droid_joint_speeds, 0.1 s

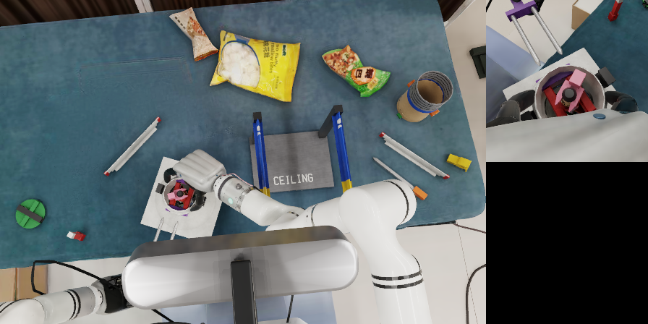R joints 98 -82 1 -99 -18 44 -11, 358 119 156, -39 51 -77, 80 59 -1, 82, tips -1 83 135, -11 155 146, -18 69 92, -34 75 80, -50 77 69. L joints -19 -45 -25 -120 -124 22 87, 198 199 144, 44 -89 -6, -2 6 -100, 12, tips -3 101 112, 16 115 143, 21 69 88, 37 74 78, 53 78 69. Camera 199 -6 1119, 22 -3 -97, -11 -99 0

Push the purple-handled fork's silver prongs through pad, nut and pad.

[0.00, 0.00, 0.00, 0.00, 0.00, 0.00, 0.00, 0.67, 0.000, 0.000, 0.000, 0.000, 0.000, 0.000, 0.000, 0.000, 0.000, 0.000, 0.000, 0.000, 0.000, 0.000, 0.000, -0.09, -0.08, 0.22, -0.07, 0.18, -0.31, -0.20, 1.00, 0.000, 0.000, 0.000, 0.000, 0.000, 0.000, 0.000, 0.000, 0.000, 0.000, 0.000, 0.000, 0.000, 0.000, 0.000]
